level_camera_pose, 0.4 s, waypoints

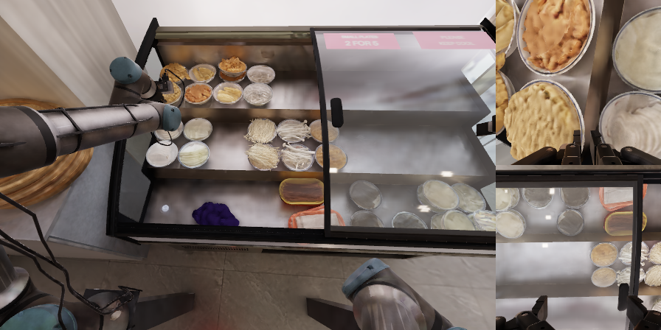R 458 306 240, 0 89 47, -100 -2 4, 88. L -381 641 681, -6 87 48, 12 49 -87, 14. Camera 798, -2 87 50, 100 2 0
R614577310500589547400498504088 L405660420494587548512549413014

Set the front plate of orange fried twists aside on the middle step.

L438656421502588548497548412014
